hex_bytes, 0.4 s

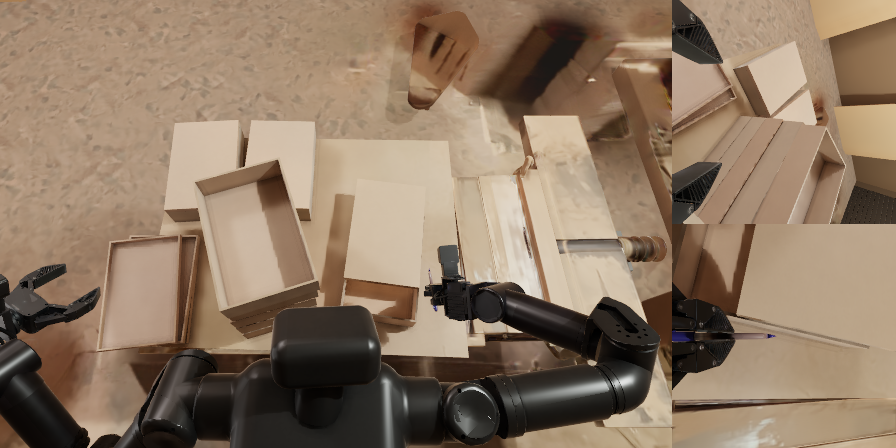R 275 1199 321, -2 94 34, 100 0 7, 8. L -576 914 277, 43 57 70, 86 -2 -51, 103. Camera 1341, -1 91 41, 100 1 0

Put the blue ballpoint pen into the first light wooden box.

7F07027E18D87FA5C1FFF800800800800800800000
